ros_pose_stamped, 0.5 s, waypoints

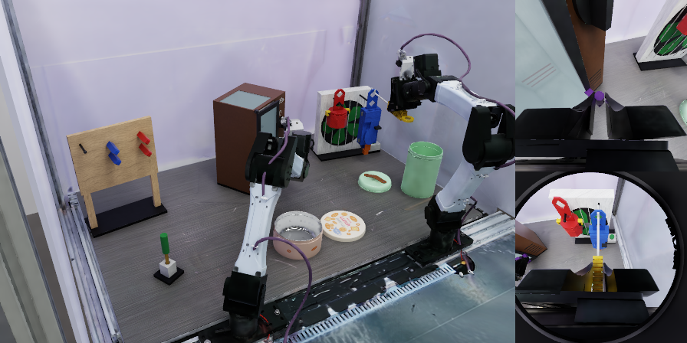R 356 -410 275, 88 -17 -45, -19 -98 0, 19. L 474 -87 110, 92 -32 -23, -33 -95 1, 16. Camera -624 606 853, 75 -40 -52, -47 -88 0
right_pose: {position: {x: 0.3558, y: -0.4097, z: 0.2750}, orientation: {x: 0.848, y: -0.080, z: 0.522, w: 0.052}}
right_gripper: {position: 0.0191}
left_pose: {position: {x: 0.4743, y: -0.0874, z: 0.1096}, orientation: {x: 0.772, y: -0.128, z: 0.613, w: 0.105}}
left_gripper: {position: 0.0160}

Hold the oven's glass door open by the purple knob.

right_gripper: {position: 0.0000}
left_pose: {position: {x: 0.4778, y: -0.0878, z: 0.1094}, orientation: {x: 0.765, y: -0.123, z: 0.623, w: 0.106}}
left_gripper: {position: 0.0002}
